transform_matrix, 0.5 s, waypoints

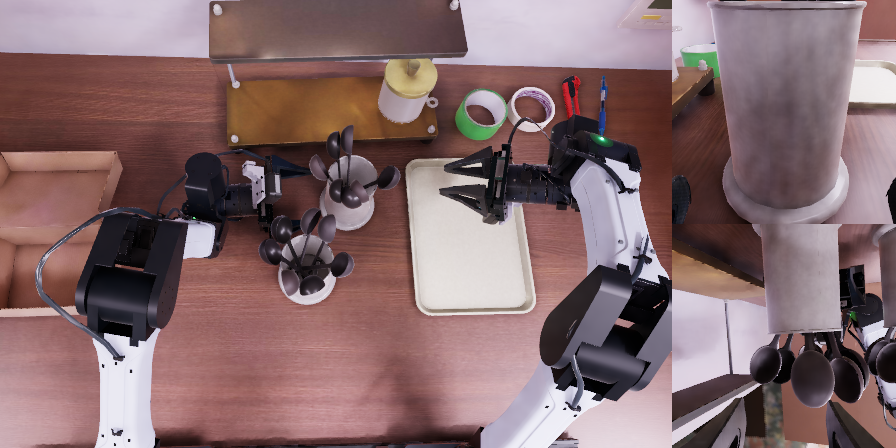R 434 -216 172, 21 89 -41, -96 26 7, 41. L 445 8 56, 8 -100 -5, -100 -8 1, 93. Camera 150 2 864, 29 -5 -96, -1 -100 5
right matrix: -0.163 -0.964 0.208 0.434 -0.382 0.256 0.888 -0.216 -0.910 0.065 -0.410 0.172; gripper: 0.041
left matrix: 0.011 -0.997 0.080 0.445 -0.053 -0.081 -0.995 0.008 0.999 0.007 -0.054 0.056; gripper: 0.093

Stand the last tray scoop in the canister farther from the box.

right matrix: -0.163 -0.964 0.209 0.434 -0.382 0.257 0.888 -0.216 -0.910 0.064 -0.410 0.172; gripper: 0.042
left matrix: 0.004 -0.996 0.085 0.443 -0.056 -0.086 -0.995 0.021 0.998 -0.001 -0.056 0.062; gripper: 0.094
